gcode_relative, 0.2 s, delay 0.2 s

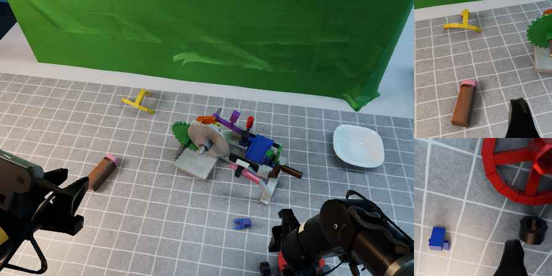R 246 -122 65, -7 23 -97, -96 -28 0, 42. L 270 242 237, 83 -15 -53, -21 -98 -5, 35. Camera 93 -7 661, 57 9 -82, 16 -99 0

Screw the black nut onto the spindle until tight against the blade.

T1 G91 G1 X-0.7 Y7.5 Z-22.7 A0.4 B-0.1 C0.1 S41.9
T2 G91 G1 X0.0 Y0.0 Z0.0 A0.2 B0.0 C0.1 S34.3
